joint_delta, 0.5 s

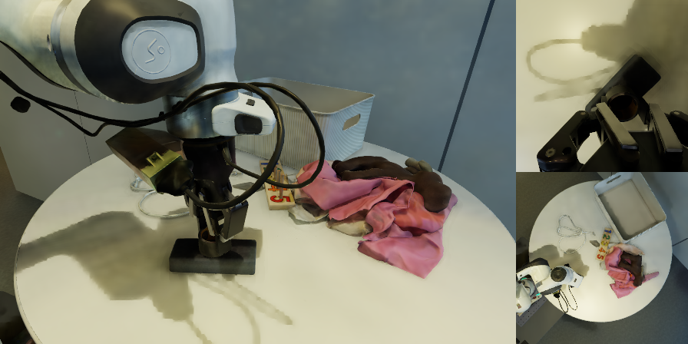R joints -15 -45 -16 -166 -16 125 9, 270 -159 50, 4 -3 -100, 46 89 -1, 45. Camera -55 -354 343, 83 33 -44, 38 -92 3

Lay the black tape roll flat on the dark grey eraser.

R500500493497500508490460
